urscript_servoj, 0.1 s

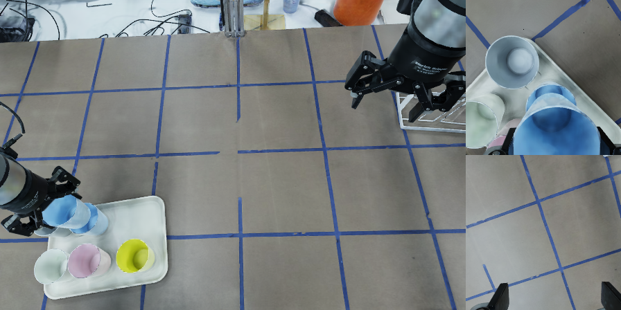R joints 88 -96 93 -87 -88 16, 454 -250 356, -1 3 -100, -31 -95 -2, 85. L joints -66 -71 -133 -66 89 -29, 348 379 167, 0 0 -100, 80 -59 0, 75. Camera 181 -17 792, 42 4 -91, -1 -100 -5
servoj([1.5295, -1.6825, 1.6318, -1.5197, -1.5367, 0.2756]) # right
rq_move(0) # right
servoj([-1.1530, -1.2409, -2.3164, -1.1448, 1.5609, -0.5045]) # left
rq_move(28) # left

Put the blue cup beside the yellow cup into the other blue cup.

servoj([-1.1517, -1.2453, -2.3245, -1.1328, 1.5593, -0.5032]) # left
rq_move(151) # left
